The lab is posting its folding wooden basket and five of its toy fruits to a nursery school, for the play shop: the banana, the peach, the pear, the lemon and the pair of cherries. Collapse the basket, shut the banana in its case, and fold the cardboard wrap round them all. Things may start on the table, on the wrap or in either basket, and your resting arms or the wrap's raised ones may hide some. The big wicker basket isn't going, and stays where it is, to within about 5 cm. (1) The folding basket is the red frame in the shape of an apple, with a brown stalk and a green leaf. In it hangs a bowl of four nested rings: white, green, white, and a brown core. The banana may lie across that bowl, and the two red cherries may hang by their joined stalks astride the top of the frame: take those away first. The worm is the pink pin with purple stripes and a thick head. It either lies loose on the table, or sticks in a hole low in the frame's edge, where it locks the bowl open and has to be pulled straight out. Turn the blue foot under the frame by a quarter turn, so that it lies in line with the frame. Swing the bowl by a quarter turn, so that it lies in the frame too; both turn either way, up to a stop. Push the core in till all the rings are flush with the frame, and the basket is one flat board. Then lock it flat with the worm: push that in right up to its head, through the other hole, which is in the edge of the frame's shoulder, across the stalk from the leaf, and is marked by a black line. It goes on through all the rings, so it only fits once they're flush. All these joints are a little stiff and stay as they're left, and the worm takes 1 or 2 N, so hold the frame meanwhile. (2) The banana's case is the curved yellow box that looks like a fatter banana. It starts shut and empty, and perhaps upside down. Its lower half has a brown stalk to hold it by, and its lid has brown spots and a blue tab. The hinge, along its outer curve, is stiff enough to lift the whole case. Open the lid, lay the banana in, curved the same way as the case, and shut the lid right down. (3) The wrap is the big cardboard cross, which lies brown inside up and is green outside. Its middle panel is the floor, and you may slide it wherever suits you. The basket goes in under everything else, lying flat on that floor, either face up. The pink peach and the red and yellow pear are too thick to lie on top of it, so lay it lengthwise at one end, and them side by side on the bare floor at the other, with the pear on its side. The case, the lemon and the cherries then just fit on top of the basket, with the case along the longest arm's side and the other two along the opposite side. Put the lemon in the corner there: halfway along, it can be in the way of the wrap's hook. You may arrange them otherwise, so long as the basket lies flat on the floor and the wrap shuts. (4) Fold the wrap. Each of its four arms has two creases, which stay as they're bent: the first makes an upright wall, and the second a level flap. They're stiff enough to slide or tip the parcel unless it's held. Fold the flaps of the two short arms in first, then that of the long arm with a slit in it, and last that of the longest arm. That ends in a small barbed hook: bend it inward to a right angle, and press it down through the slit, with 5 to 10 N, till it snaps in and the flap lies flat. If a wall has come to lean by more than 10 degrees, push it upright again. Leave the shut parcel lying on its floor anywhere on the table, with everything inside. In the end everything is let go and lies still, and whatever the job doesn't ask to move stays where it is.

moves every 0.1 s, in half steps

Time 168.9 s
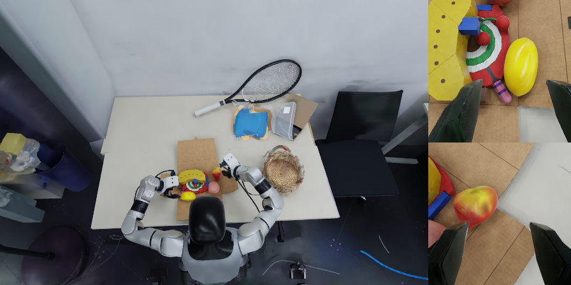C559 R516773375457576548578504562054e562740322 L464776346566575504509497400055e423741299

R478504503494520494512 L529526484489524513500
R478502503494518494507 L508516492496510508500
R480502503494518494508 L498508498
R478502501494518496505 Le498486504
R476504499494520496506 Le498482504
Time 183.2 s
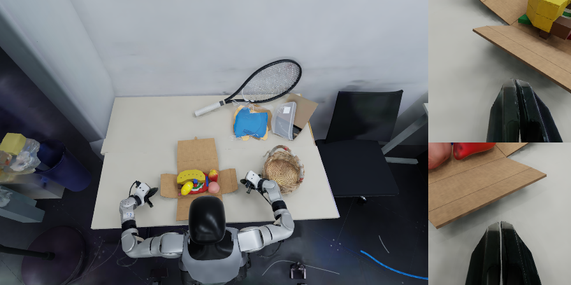C559 R535787364425553540547500588000e573749301 L432785354560547564573501432000e424751284

L494496502
L494496502
L494496502
L494496502
L496496502
L498496500
hold
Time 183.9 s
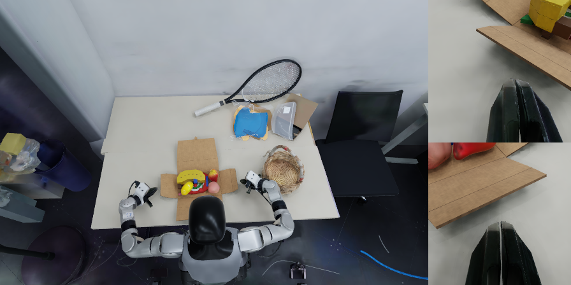C559 R535787364425553540547500588000e573749301 L431785354559547565573501432000e424751284

hold
hold
hold
R488510507 L519514519500504500500
R475518513 L538528538500506498500
R477518511 L530530532498506500500
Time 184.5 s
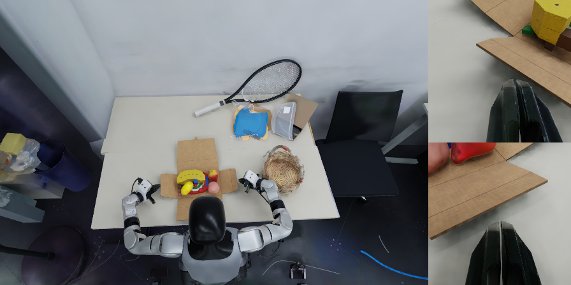C559 R533788365425552540547500588000e571750303 L435785359561544565572502431000e425752287

R477522511498498498500 L514528507494504504500
R471524514 L504516494494502504500
R473512510 L508502496
R484498503 L512492499
R474464496500492498500 L522474501500506500500
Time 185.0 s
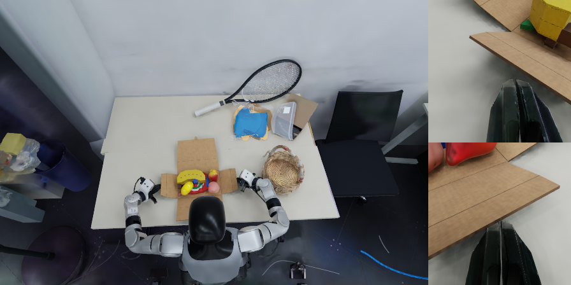C559 R529790367425554539547500588000e569752305 L437787359561548563572501430000e425752288

R462436496500488500500 L530458502500508500500
R454436495500486502500 L536454504502510498500
R454450495500486502500 L538456504502510498500
R458462498500488502500 L540464504502510498500
R458466496500486500500 L542466504500510498500
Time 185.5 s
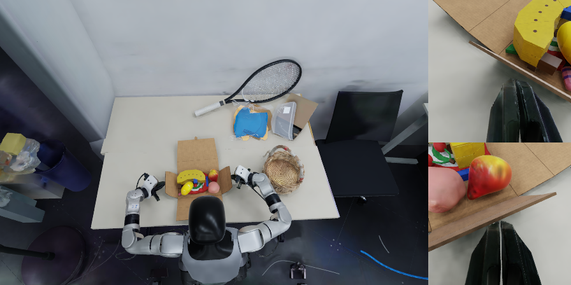C559 R521779366422554533539500592000e570748308 L443778359565548559567501426000e423749288

R454474495500486500500 L544472505500510498500
R452478495500486500500 L546476505502510498500
R448482493500486500500 L550484505500510500500
R444486493500486500500 L554486505500510500500
R450490493500486500500 L546492503500510500500
